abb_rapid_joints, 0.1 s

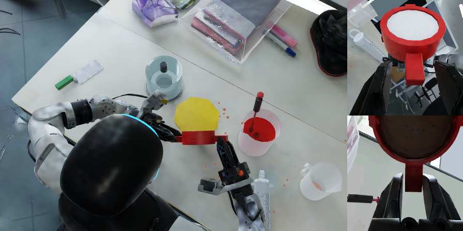R joints 1 -64 27 -25 -70 5 -34, 252 -90 169, 61 75 26, -54 15 83, 18. L joints -34 55 -46 1 -97 29 -58, 221 11 128, -2 -98 17, -54 16 83, 42. Camera -79 -151 927, 39 22 -89, 50 -87 0
T_ROB_R: MoveAbsJ [1.0,-63.6,26.9,-25.3,-70.1,5.0,-34.2], vmax, fine, tool0;
T_ROB_R: g_MoveTo 17.8;
T_ROB_L: MoveAbsJ [-34.2,54.8,-46.3,1.0,-97.4,29.1,-57.6], vmax, fine, tool0;
T_ROB_L: g_MoveTo 42.1;

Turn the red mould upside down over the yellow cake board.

T_ROB_R: MoveAbsJ [1.0,-63.6,26.9,-25.3,-70.1,5.0,-34.1], vmax, fine, tool0;
T_ROB_R: g_MoveTo 0.0;
T_ROB_L: MoveAbsJ [-33.7,54.7,-45.5,0.5,-96.6,29.4,-57.2], vmax, fine, tool0;
T_ROB_L: g_MoveTo 0.0;
